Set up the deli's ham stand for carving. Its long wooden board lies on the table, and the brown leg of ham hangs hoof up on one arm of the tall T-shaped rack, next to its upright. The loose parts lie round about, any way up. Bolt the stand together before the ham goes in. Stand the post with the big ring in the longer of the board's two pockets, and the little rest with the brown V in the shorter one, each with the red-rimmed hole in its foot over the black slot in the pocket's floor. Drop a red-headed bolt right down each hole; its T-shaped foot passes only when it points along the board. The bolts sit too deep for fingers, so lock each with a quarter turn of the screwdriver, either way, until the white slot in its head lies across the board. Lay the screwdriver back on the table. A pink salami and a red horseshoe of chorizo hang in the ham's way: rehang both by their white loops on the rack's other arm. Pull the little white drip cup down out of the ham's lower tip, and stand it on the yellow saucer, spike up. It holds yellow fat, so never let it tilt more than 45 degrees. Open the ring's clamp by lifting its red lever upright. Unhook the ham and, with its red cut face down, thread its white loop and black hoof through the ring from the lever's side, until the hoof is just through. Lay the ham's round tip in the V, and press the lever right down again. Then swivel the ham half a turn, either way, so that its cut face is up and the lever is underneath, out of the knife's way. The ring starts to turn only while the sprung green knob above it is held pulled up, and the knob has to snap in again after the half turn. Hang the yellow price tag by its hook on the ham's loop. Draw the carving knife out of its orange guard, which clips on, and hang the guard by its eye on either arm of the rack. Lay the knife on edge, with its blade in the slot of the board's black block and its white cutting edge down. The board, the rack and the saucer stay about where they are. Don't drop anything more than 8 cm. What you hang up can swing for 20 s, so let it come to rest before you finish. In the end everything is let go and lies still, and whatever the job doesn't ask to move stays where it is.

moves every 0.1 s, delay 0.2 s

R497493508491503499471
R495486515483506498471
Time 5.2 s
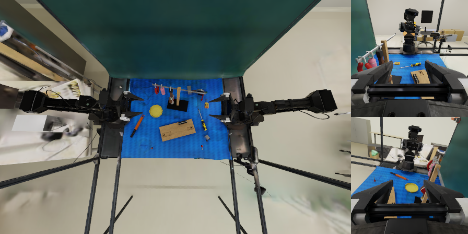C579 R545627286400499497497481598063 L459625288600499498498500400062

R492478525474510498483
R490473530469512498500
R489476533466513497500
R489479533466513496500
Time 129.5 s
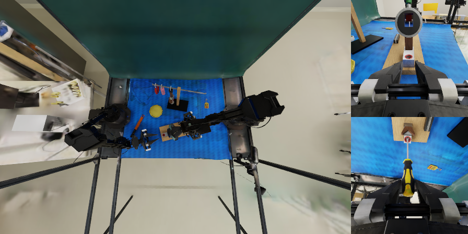C579 R535654267543589514471499596028 L470687249596510526526501403020

R498505499499511499490
R498505499499504500490
R498505499
R498505498
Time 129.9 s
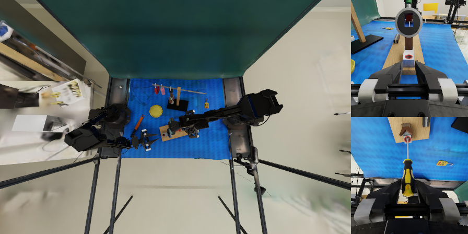C579 R535654267544589506486500599028 L470687249596510526526501403020

R498503498
R498499498
R498493498
R498488498
R498482498
R498477498
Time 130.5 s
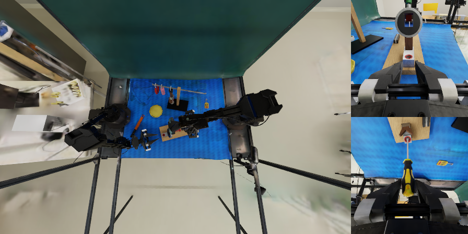C579 R535654267546589507486500599028 L470687249596510526526501403020

R498481498
R498487498
R498491498
R498492498
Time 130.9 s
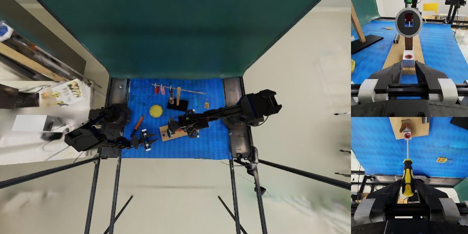C579 R535650267546588507486500599028 L470687249596510526526501403020

R498492499
R498492499
R499493498
R499494499
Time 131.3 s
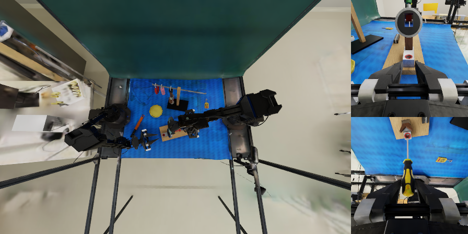C579 R534650267546589507486500599028 L470687249596510526526501403020

R500495500
R500496500
hold
hold
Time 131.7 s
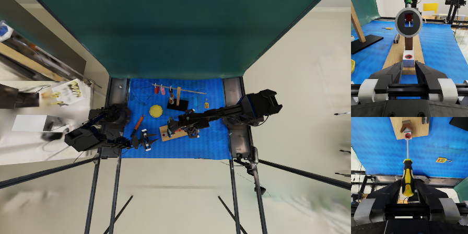C579 R534649267545589506486500599028 L470687249596510526526501403020

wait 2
L502499500494501507500
L504498500487502513500
L503495498481505519500
L501494498478507522500
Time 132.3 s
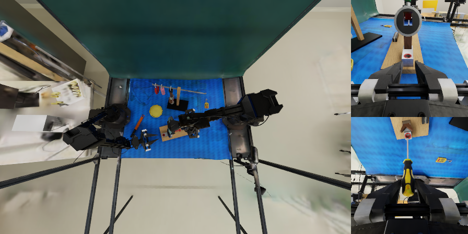C579 R534648267545589506486500599028 L470687247596519523524495403020

L495490491476511522500
L490487487476514521500
R498491497497499498490 L484480480476518520500
R496482495495498496490 L480475477477520518500
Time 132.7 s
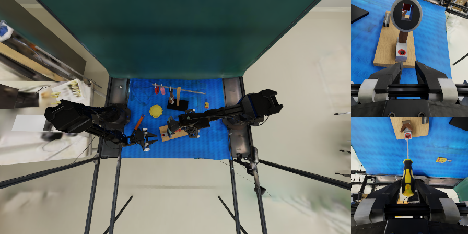C579 R534648267545589506486500599028 L468684244588547501517472406020

R483478487485493499490 L473468475479524515500
R470480481478488502490 L469463475481526513500
R458494477473486508490 L463458478485529511500
R452507476472486513490 L460455481488529508500
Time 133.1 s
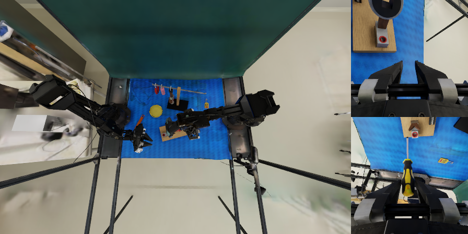C579 R529640262544590496478515596028 L459672235573558463500447415020

R446518475473487518490 L456453488493529506500
R443523475473488521490 L453455494498530503500
R440525475474490524490 L455453504503529500500
R438526476475492525490 L457452510505527499500
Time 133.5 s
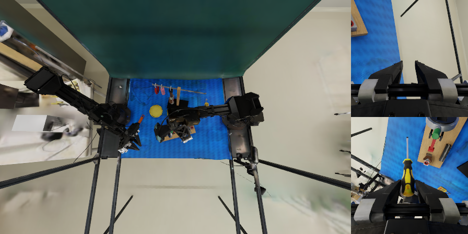C579 R512643254528592472456538581028 L442657230548557434476436427020

R435526479476494527490 L462456519509522498500
R433527481477496528490 L465461524512519498500
R431528487480499530490 L477470521511513498500
R431529492481502531490 L487478516509507498500
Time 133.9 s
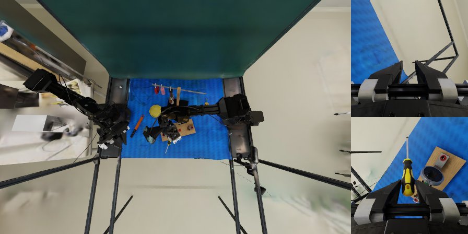C579 R490652246503585447435542563028 L425642236528563427454442433020

R432533501484505530490 L497487508505503499500
R436539509487507528490 L501491502
R443546518492510525490 L505494499
R449550523494512522490 L506493498
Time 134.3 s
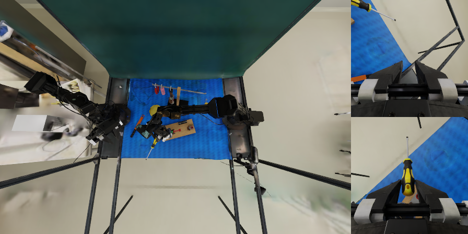C579 R467663244472568432422524557028 L420638240524568431448449432020

R458556527497513518490 L506494498
R466561530499513514490 L506494498
R478557526500512508490 L505497499
R488552520500509504490 L503498499
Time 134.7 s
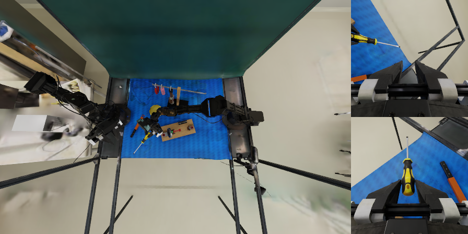C579 R450680252448555435424505565028 L421637240525568431448449431020

R496542512499506501490 L502498500
R499537505499503499490
R501528502498502498490
R501520501
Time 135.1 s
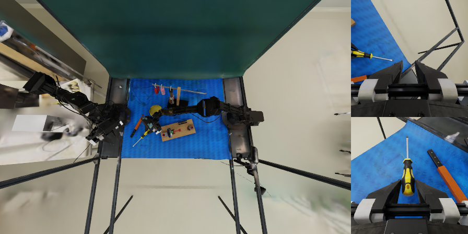C579 R447695257441553440429501570028 L422637240524568431449448431020

R500509502
R500505502
R500502501
R500503502
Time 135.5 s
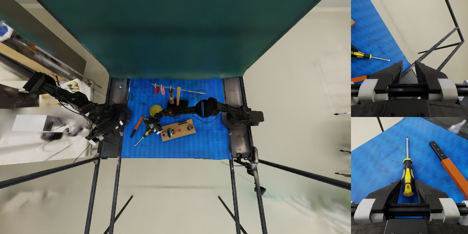C579 R447699257441553439429502571028 L422637240524568431449448431020

R500502501499501500518
R500503501500501500518
R501503502500501499513
R502504501
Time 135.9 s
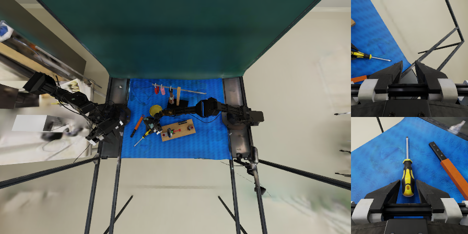C579 R447698257440553440430502571043 L422637240524568431449448431020

R502503500
R501502501
hold
R508494508
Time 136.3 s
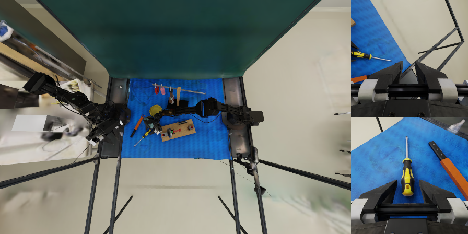C579 R447699257441553440430502571044 L422637240524568431449448431020

R515486515
R517479520
R516475521
R508477513
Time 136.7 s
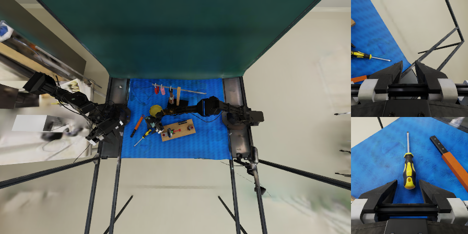C579 R452699261442555440430504571045 L422637240524568431449448431020

R502481504500500503500
R500486498
R499487496
R498486496500499503500
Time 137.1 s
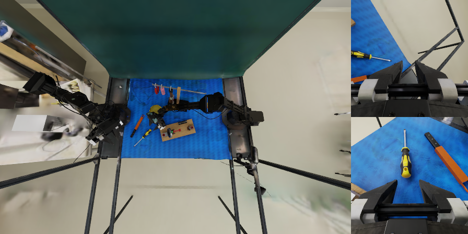C579 R454697265441555441431504572045 L422637240524568431449448431020

R498486496500498503500
R499489496
R499493497
R499496498
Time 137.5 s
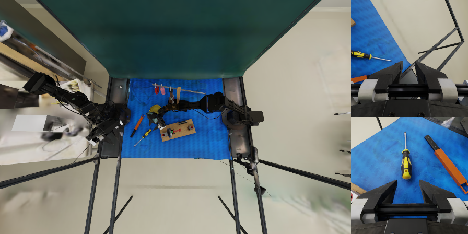C579 R454695265441554440430503572045 L422637240524568431449448431020

R499499498
R499499498
R499499498
R499498499
hold
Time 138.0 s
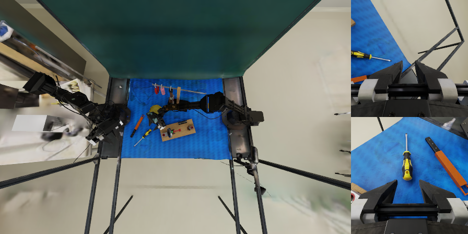C579 R454694264441553440430503571045 L422637240524568431449448431020

R499498500
hold
hold
hold
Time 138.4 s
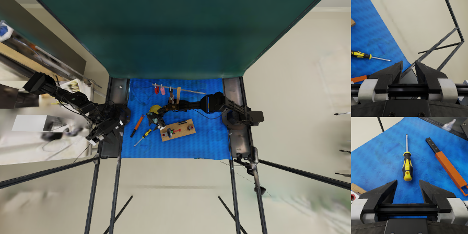C579 R454694264441553440430503571045 L422637240524568431449448431020

R500494499501500501500
R501486498501499502500
R502475496502497503500
R504469496502496504500
R510455493504494506500 L509508500506508497525
R516443492505493507500 L518514501512516494525
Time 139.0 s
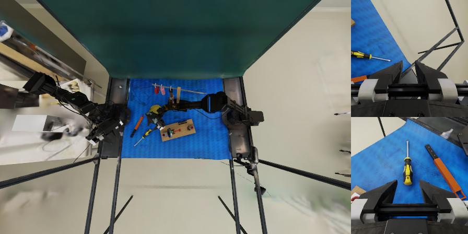C579 R454686263440552439428498569045 L422637240524568431449448431020

R523437491507492507500 L526523503515524494515
R528438492507492507500 L530527505516529494500
R535443494508492506500 L530530507513532495500
R541447496508493504500 L529531509511533496500
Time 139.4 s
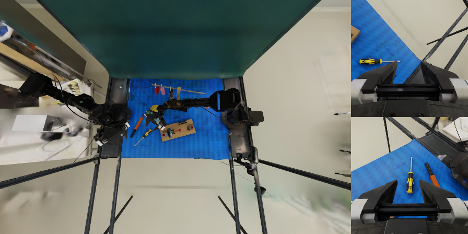C579 R459662261440549437423484561045 L430644241513577438426466442044

R548454499509493503500 L527533512507534497500
R553459501509494502500 L526534513504535498500
R559469503510495501500 L523535515500535499500
R563477505510496499500 L521537517497535500500
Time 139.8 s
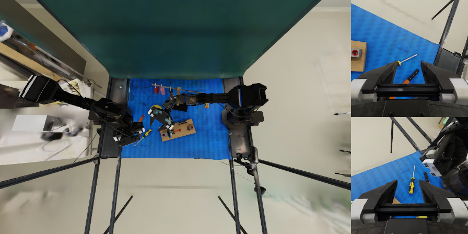C579 R475640260442551437419471551045 L441657245492584446406476477044

R567486506510497498500 L518538519493534500500
R569494507509497497500 L516538520490533500500
R570503508508498496500 L512539521486532500500
R570509508508499495500 L508539521483531501500
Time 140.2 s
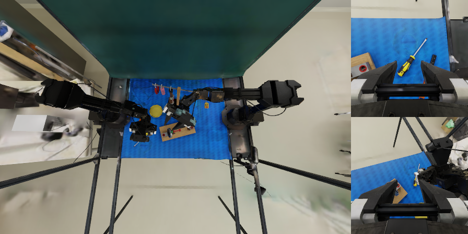C579 R498627261443557440418461542045 L450671251470581449405479523044

R570516508508499495500 L504538521480529500500
R570519508508499495500 L501538522477527500500
R569524507508499496500 L498529518480521500500
R568527506508499496500 L496521514484515501500
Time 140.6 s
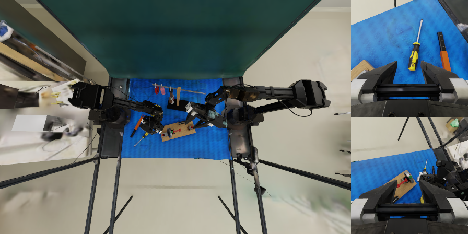C579 R525624262445562445417455533045 L453687259451569447422492561044

R567532505508498496500 L495507506491508501500
R566535504508498497500 L496499502496503501500
R554535503507498497500 L496494500
R542534502505498497500 L496493499
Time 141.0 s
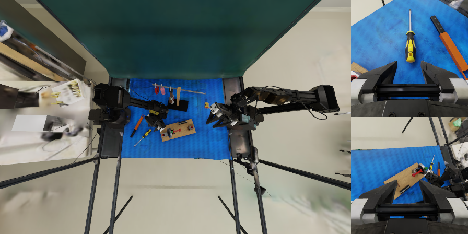C579 R551627264443565450419447525045 L453694262444562444430501571044

R526530501503499495500 L496492499
R516527501502500494500 L496492499
R505522501501500493500 L497493499
R499520500500501492500 L498495500
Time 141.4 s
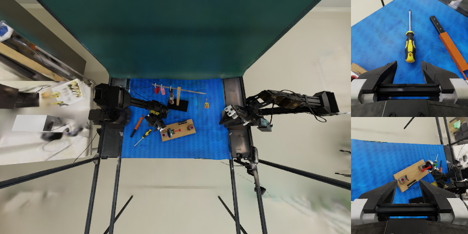C579 R564631264441565452421442519045 L453694262444561444430501572044

R496518501499501492500 L498497500
R495518501499501492500 L498498500
R494517501499502492500 L498499500
R494517501499502492500
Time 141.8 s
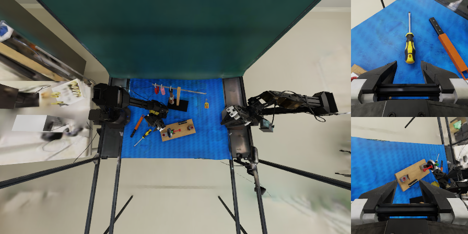C579 R565632264442566452420442518045 L453693262444561444430502572044

R495514501499501494500
R497509500499500496500
R498504501
R499502501
